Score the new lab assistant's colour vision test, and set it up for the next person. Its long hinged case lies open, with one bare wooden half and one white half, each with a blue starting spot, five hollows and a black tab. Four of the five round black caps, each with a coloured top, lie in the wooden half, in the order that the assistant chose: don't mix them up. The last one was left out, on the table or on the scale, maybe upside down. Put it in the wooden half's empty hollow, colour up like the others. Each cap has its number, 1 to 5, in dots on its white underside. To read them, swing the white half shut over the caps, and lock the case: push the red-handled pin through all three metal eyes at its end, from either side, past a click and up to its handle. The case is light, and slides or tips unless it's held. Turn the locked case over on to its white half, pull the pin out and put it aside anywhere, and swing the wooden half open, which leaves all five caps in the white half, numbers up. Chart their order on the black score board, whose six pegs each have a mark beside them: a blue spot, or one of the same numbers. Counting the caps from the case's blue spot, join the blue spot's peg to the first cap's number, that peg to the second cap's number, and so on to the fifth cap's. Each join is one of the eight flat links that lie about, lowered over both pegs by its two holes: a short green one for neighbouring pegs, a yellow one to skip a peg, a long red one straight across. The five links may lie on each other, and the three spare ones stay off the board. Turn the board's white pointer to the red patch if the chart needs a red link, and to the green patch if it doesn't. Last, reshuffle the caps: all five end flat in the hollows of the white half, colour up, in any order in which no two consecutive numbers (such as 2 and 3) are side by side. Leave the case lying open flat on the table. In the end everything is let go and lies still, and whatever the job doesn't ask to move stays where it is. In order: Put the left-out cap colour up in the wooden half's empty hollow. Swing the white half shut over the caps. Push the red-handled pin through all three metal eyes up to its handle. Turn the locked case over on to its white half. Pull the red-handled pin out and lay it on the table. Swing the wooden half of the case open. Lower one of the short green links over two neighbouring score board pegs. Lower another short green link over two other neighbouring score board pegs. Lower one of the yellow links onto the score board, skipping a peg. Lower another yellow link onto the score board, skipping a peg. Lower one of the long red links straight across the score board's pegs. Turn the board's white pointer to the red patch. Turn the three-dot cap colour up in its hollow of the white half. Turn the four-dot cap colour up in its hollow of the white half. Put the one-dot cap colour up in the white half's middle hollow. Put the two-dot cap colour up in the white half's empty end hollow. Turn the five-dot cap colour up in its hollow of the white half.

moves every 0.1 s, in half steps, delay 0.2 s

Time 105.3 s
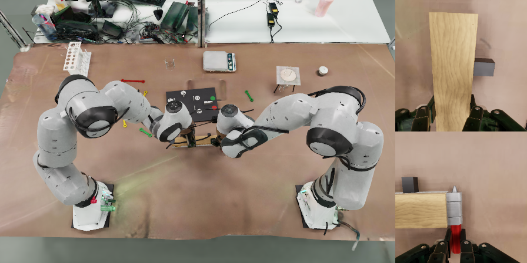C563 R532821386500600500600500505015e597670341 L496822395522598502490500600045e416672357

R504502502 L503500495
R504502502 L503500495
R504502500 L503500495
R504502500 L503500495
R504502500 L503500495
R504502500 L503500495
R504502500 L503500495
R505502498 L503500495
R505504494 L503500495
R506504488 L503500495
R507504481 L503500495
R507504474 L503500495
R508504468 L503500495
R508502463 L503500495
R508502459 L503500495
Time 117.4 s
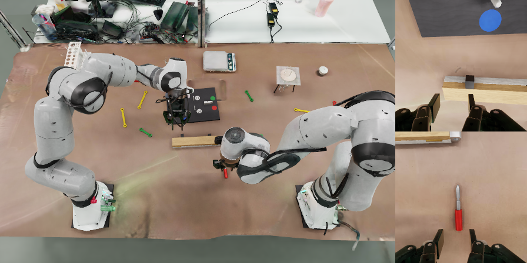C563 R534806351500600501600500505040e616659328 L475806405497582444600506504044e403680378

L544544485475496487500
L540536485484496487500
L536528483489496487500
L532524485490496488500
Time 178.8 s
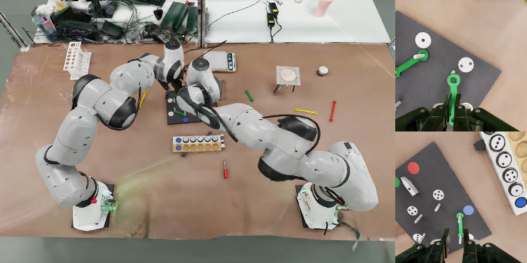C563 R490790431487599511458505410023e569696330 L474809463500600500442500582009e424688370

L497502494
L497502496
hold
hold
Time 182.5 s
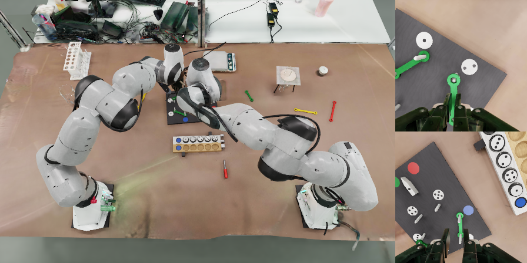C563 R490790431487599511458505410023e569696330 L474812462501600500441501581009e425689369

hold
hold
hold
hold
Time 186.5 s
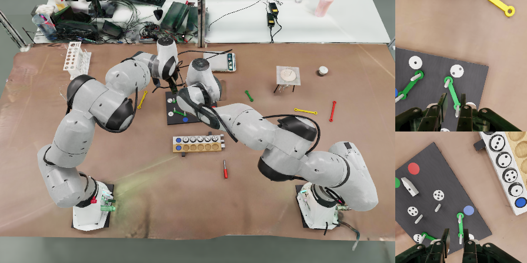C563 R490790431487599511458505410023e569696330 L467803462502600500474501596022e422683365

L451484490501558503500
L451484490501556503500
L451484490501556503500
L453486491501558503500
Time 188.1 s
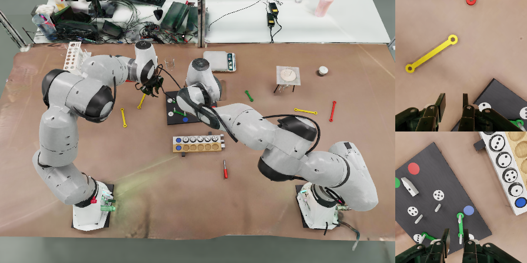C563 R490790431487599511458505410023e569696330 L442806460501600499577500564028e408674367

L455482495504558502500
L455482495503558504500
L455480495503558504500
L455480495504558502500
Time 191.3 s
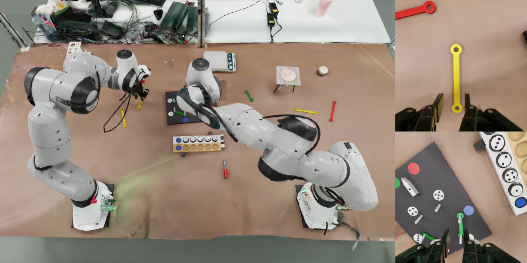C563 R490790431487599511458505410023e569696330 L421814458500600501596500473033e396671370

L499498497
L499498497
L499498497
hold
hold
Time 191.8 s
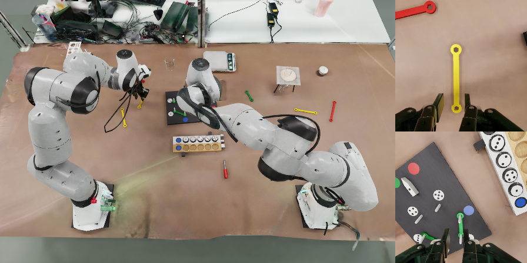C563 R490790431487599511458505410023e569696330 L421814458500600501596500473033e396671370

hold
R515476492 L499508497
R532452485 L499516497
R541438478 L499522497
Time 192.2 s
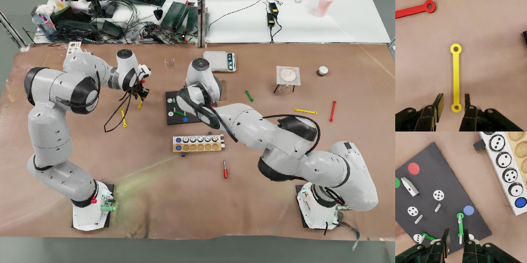C563 R490790432487599511458505410023e570696330 L421814458500600500596500473033e396671370

R561442462 L499530497
R580452447493496501500 L499538497
R592462440493496501500 L500542500
R574478448493494501500 L502548501
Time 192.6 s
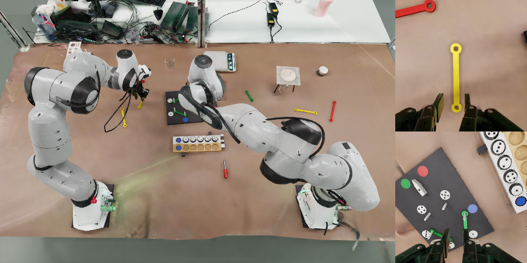C563 R494783432488598514456507410023e571692326 L420815458500600500596500473033e396671370

R551488459495492502500 L504552505
R528498472496492503500 L503546506
R517500484499490502500 L505536507
R512500490500490500500 L504528509
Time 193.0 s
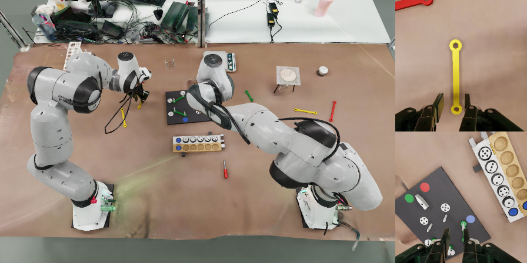C563 R502779426488599511455505411023e576685321 L420818457499600499596501473033e397673372

R509498491500490500500 L504520509
R506496489499492502500 L503518511
R501494489 L503518511
R500494491 L504520509
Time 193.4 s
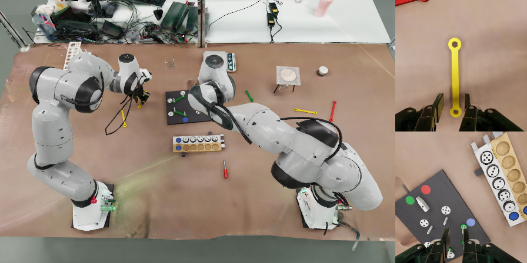C563 R504779426489599512457506410023e577684321 L420820457499600499596501473033e398674373

R500496496 L503516506
L504512505
L504506505
R500504504 L505502503
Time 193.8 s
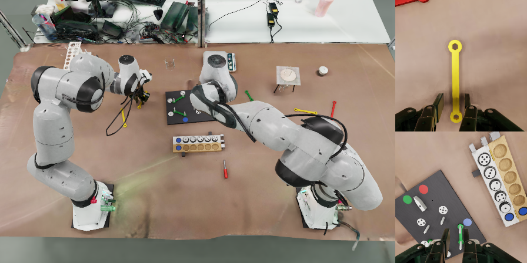C563 R504778424487599510459504409023e579682322 L420822457499600501596501473033e398675374

R500504504 L505500503
R499504506 L504500502499498497467
R499502506 L504500502498498499467
R499502506 L504502502498498499467
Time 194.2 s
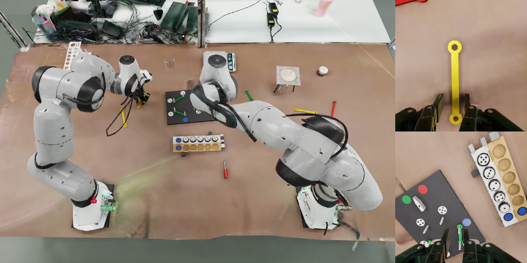C563 R504778424486599510459503409023e580681322 L420823458499600501596501473032e398675375

R499502506 L503502499498500499483
R499502506 L501502498498500499491
R499502506 L502502496498500499491
R499502506 L500502496498502499491
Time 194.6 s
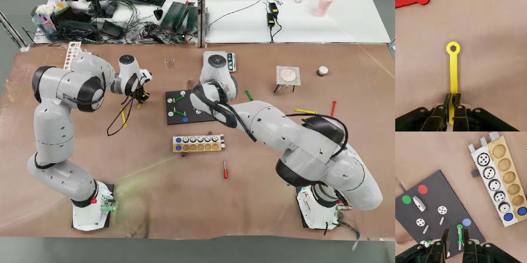C563 R504778424486599510459503409023e580681322 L421823458500600501597501474009e399675375

R499502506 L500502496
R499502506 L500502496
R499502506 L499502497
R500502504
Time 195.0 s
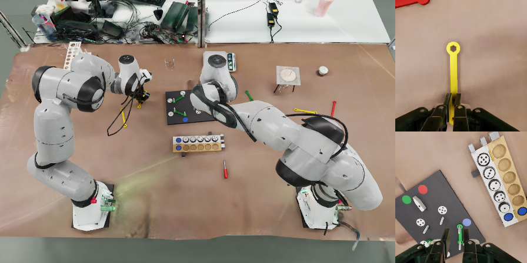C563 R504779424487599510459504409023e580681322 L421823458500600501597500474009e398675375

R500500504
R498498504
R498496504
R496496503
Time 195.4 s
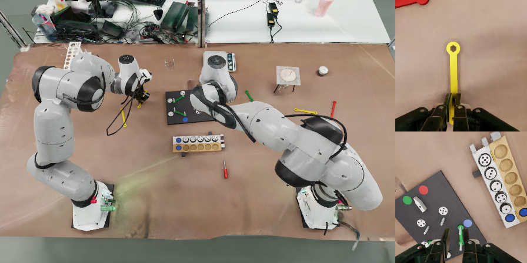C563 R505779424487599511459504409023e579682321 L421823458500600500596500473009e398675375

R497498501
hold
L499490497
L499476497
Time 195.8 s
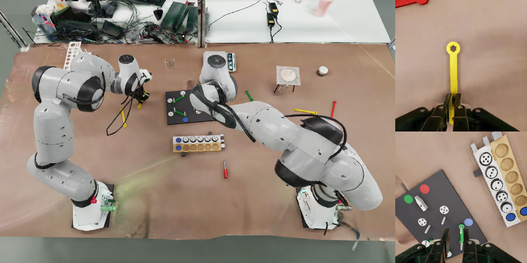C563 R504779425487599511459505409023e579682322 L421823458500600500596500473009e398675375

L499446497
L499418497
L500408500
L519398499504492500491
L539400495504484502491
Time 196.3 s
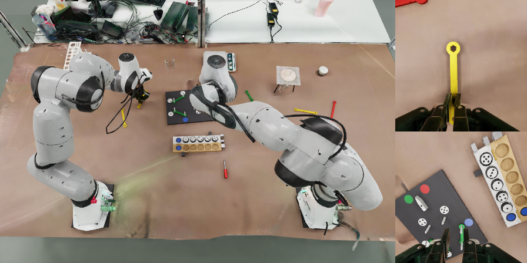C563 R504779425487599511459505409023e579682321 L421820458500600498596499473009e398674374

L546412495505480503491
L564434495504472505491
L573452495506468505491
L573466498506466505491
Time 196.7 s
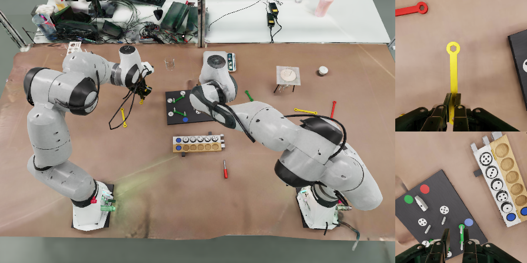C563 R504779425487599511459505409023e579682321 L427809457502600497598497479009e397670369

L577474500506464505491
L580478503506462505491
L577482508506464505491
L580484510506464505491
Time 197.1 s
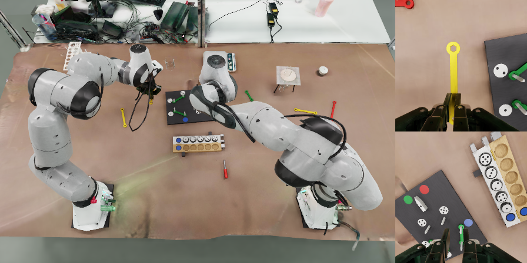C563 R504779425487599511459505409023e579682322 L440805454502600497600498494009e401670366

L584484512506462505491
L581484513504462505491
L584484512504462505491
L586484513505460503491
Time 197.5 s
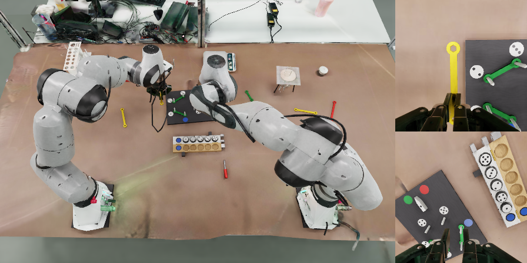C563 R504779425487599511459505409023e579682322 L452805452502600497600499509009e405672366

L585484515505462503491
L587482514505460503491
L589482515505460503491
L587482516507462504491
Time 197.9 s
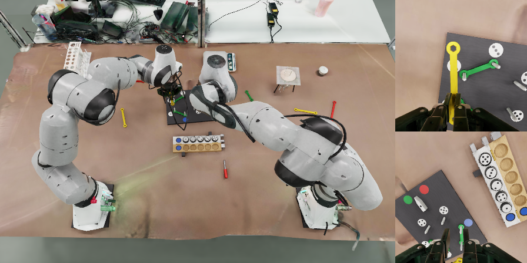C563 R504779425487599511458504409023e579682322 L467804451501600497596500528009e412675366

L585488515507462504491
L578494516507464504491
L568498517505468503491
L555498520505472503491
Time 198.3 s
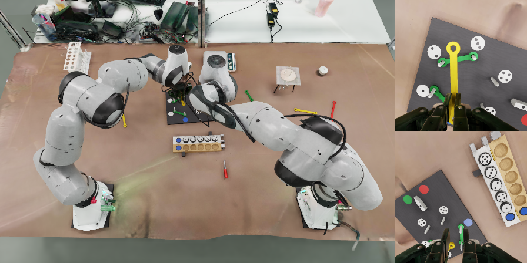C563 R504779425487599511458504409023e579682322 L481804449501600497590500544009e417680367

L538494522507478504491
L524498524507484504491
L513502523507488504491
L508504520508490502491
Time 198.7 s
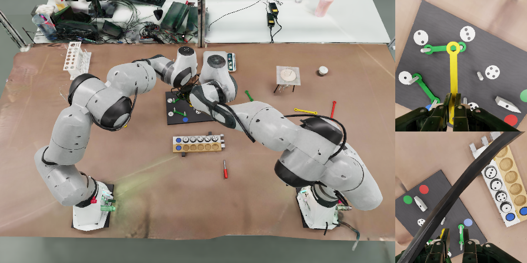C563 R504779425487599511458504409023e579682322 L489806449501600496585501553009e422684368

L506504519508490502491
L508502520508490502491
L509502521509490500491
L510502523509490500491
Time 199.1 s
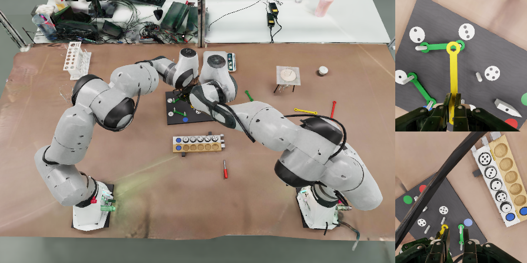C563 R504779425487599511458504409023e579682322 L490809449500600496584502554009e424686369

L509500523509492500491
L509498523509492500491
L507496522509492500491
L507494522511494501491
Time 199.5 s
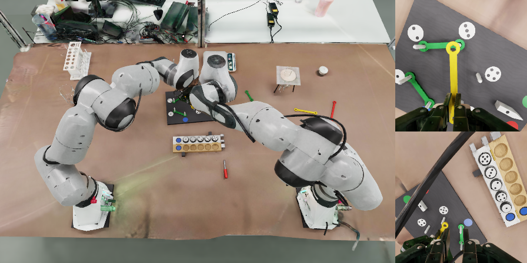C563 R504779425487599511458504409023e579682322 L490810449500600495583503555008e424687369

L507494522511494501491
L507494522511494501491
L504494518509494500491
L502494514506496501491
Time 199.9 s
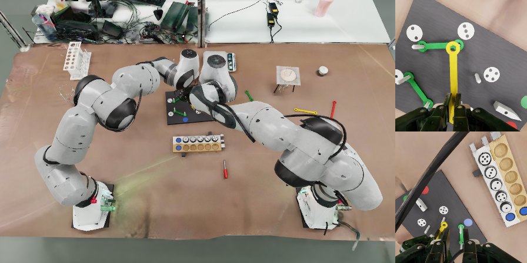C563 R504779425487599511458504409023e579682322 L491810449500600496583502556008e425688369

L498494508
L497494505
L496494503
L496494503
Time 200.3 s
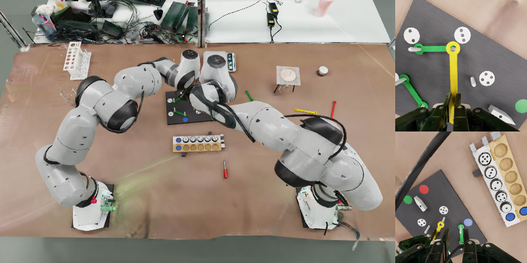C563 R504779425487599511458504409023e579682322 L492810451500600499581500558008e426688368

L496494503
L496494503
L497496501
L496498498
L497500494
L497500494
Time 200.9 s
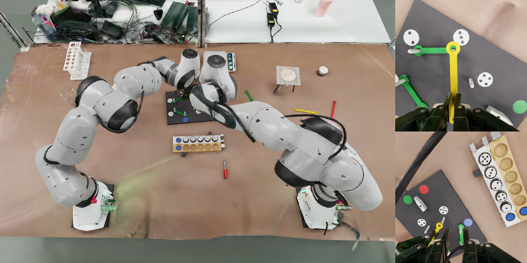C563 R504779425487599511458504409023e579682322 L492810452500600500581500558008e426688368

L497500494
L497500489
L498500487
L498500487
L498500487
L498500487
L495500488
L497500489
L495498493
L496496495
L496494498
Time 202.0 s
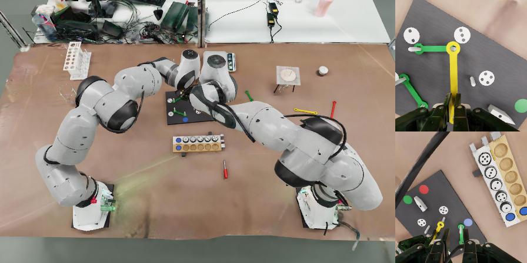C563 R504779425487599511458504409023e579682322 L492810451500600499581500558008e426688368

L498494499
hold
hold
hold
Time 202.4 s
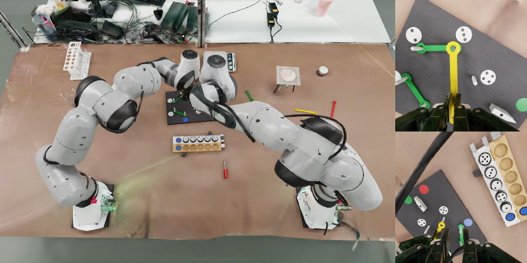C563 R504779425487599511458504409023e579682322 L491810450500600499581500558008e426688368

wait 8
L503502504
L503502504
L503502504
L503502504
L503502504
L503502504
L503502504
L503502504
L503502504
L503502504
L503502504
L503508504
L504514505
L504518505
L503514504
L500510500
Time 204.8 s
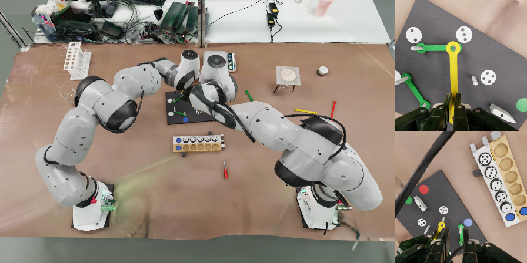C563 R504779425487599511459504409023e579682322 L491810450500600500581500558008e426688368

hold
hold
hold
hold
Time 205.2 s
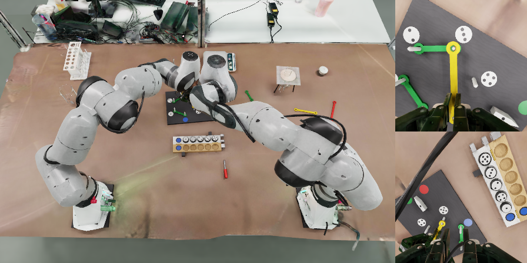C563 R504779425487599511459504409023e579682322 L491812451499600500582501558008e426689368

L502506501
L504514505
L504522505
L503528504
L504530502
L504530502
L504520502
L502512501
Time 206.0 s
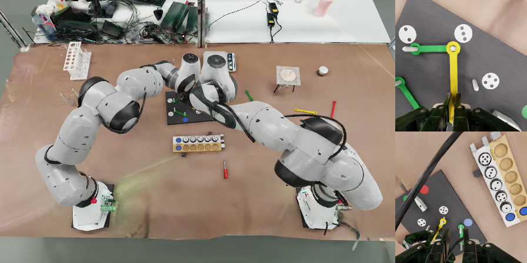C563 R504779425487599511459504409023e579682322 L491816451499600500582501558008e427690369

L502504501
hold
L502500501498498499514
L502500501498498499513
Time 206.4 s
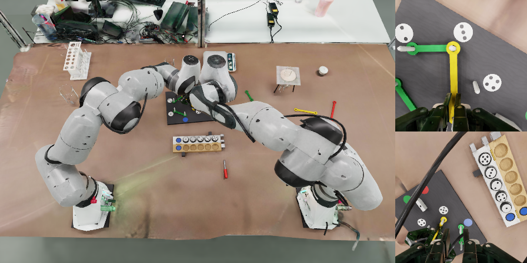C563 R504779425487599511459504409023e579682322 L491818451499600500582501558008e428691369

L500500500498498499513
L500502500498500499505
hold
hold
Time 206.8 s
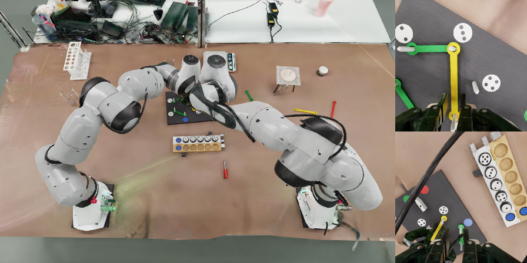C563 R504779425487599511459504409023e579682322 L491818451499600500581500558022e428691369

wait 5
L501484498
L501470498
L497432496
L493396496
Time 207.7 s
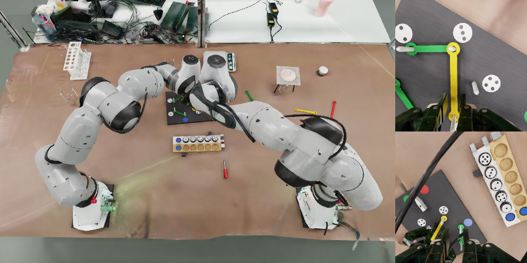C563 R504779425487599511459504409023e579682322 L492818451499600500581501558022e427691370

L460398486498504499500
L427414480500506500500
L400442471500510500500
L381472460501512503500
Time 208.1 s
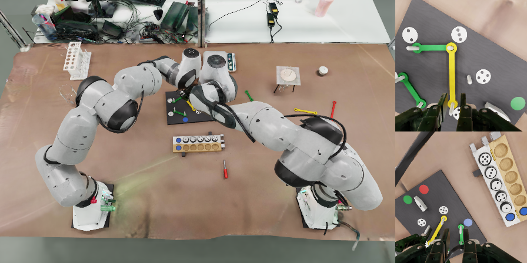C563 R504779425487599511459504409023e579682322 L492807452500600499582500558022e425687368

L375486458501512503500
L376494456504514502500
L404492463504512502500
L404492463504512500500
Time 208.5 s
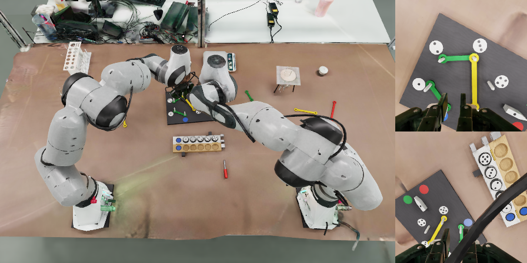C563 R504779425487599511459504409023e579682322 L479803449500600498584501555022e418679365

L401490464506512501500
L391490463506514501500
L407490467505512503500
L403488465505512503506
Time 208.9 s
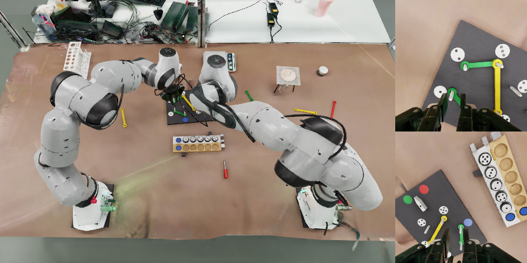C563 R504779425487599511459504409023e579682322 L468804446501600497586501551022e413674363

L401488464505514503506
L392490461506516501505
L409488466506514501500
L406488464504512500500
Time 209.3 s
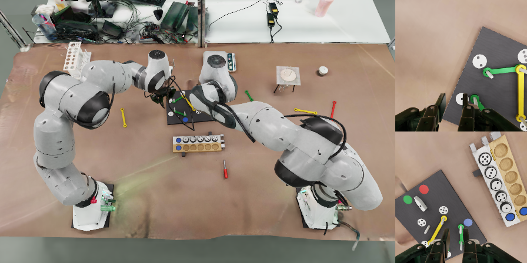C563 R504779425487599511459504409023e579682322 L456805444500600497588501548027e408670361

L402488463504514500500
L394490461506516501500
L410488464506514501500
L409488462506512501500
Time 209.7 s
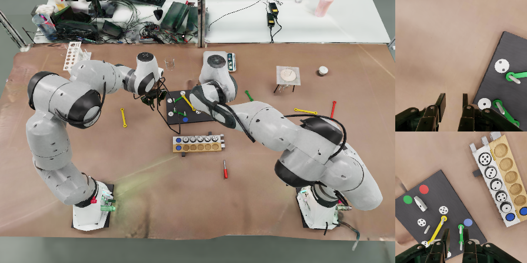C563 R504779425487599511459504409023e579682322 L444805441501600497590501544027e402666358

L409488459504514500500
L398490458504516500500
L416490463504514500500
L412488461504512500505
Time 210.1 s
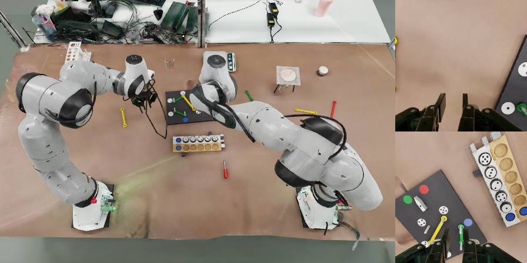C563 R504779425487599511459504409023e579682322 L432805438500600498592501540027e397663356

L410488460506514501505
L401490457506516501500
L419490460504514500500
L420496458505512498500
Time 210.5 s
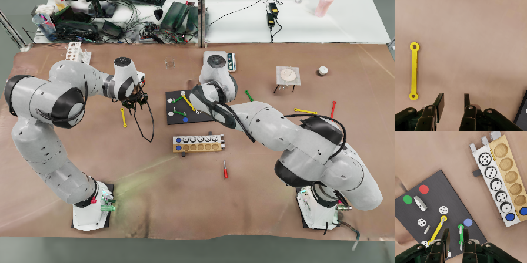C563 R504779425487599511459504409023e579682322 L420806436499600498593501536032e392661354

L424500460505514498500
L426506461505514498500
L432506462504512500500
L450502467504510500500
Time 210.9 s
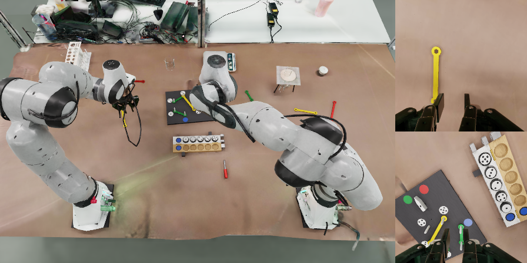C563 R504779425487599511459504409023e579682322 L409807433500600498595501532032e388659352

L467506472504510500500
L482510475505508498500
L487514477505508498500
L486516479504506497500
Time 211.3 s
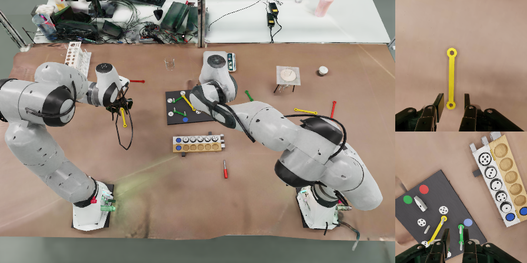C563 R504779425487599511459504409023e579682322 L402809431499600498595501530032e386659352

L488518480503506499500
L489522483
L492524485
L492524485
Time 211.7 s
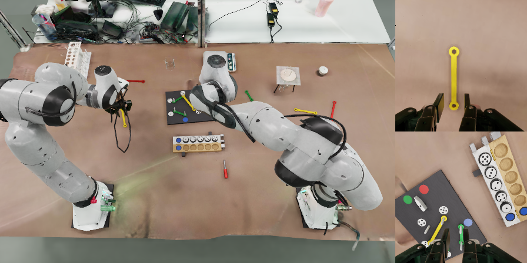C563 R504779425487599511459504409023e579682322 L401811430499600499596501528032e386659352

L494520486
L496514487
L498508486
L500504487
